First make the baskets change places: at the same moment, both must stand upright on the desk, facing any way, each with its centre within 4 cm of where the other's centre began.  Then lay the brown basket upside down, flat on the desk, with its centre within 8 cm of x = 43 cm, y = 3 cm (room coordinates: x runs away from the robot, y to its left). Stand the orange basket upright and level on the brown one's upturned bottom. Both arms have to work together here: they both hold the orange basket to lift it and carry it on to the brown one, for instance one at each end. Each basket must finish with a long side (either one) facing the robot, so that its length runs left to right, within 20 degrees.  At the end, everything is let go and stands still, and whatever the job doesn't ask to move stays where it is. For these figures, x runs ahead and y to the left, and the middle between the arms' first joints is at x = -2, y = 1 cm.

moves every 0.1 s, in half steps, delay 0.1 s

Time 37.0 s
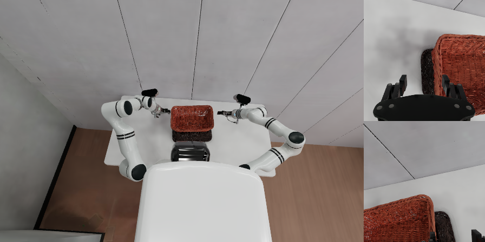C561 R573775410469582548593537498058e625692326 L477777412522591535597476501058e443664347

hold
hold
hold
hold
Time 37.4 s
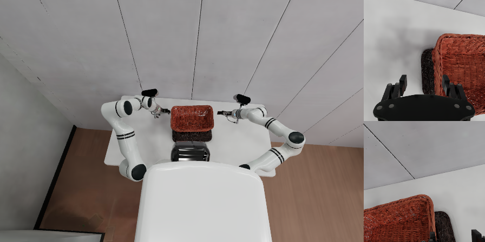C561 R573775410469582548593537498058e625692326 L476778412522591535597476501058e443664347

hold
hold
hold
hold
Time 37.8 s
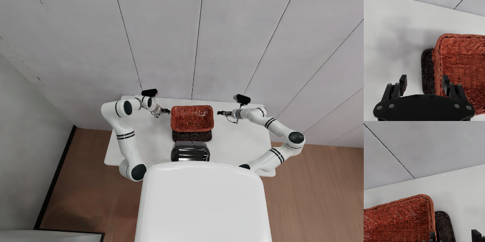C561 R573775410469582548593537498058e625692326 L476777412522591535597476501058e443664347

hold
hold
hold
hold
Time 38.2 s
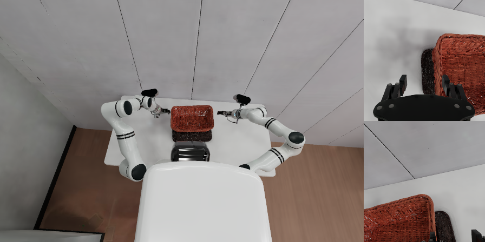C561 R573775410469582548593537498058e625692326 L476777412522591535597476501058e443664347

done
